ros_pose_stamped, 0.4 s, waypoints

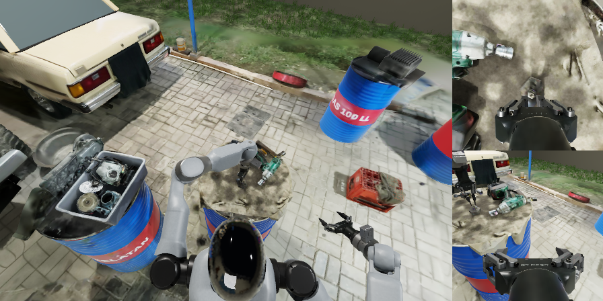R 302 -479 158, 77 27 -57, 35 -94 3, 102. L 545 -60 52, 0 0 -100, -86 50 0, 19. Camera -107 26 1173, 62 2 -79, 4 -100 1
right_pose: {position: {x: 0.3022, y: -0.4791, z: 0.1578}, orientation: {x: -0.872, y: -0.162, z: -0.456, w: 0.070}}
right_gripper: {position: 0.1018}
left_pose: {position: {x: 0.5449, y: -0.0602, z: 0.0517}, orientation: {x: -0.498, y: 0.867, z: -0.001, w: 0.001}}
left_gripper: {position: 0.0186}

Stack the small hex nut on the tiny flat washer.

left_pose: {position: {x: 0.5457, y: -0.0580, z: 0.0736}, orientation: {x: -0.499, y: 0.867, z: 0.000, w: 0.001}}
left_gripper: {position: 0.0588}
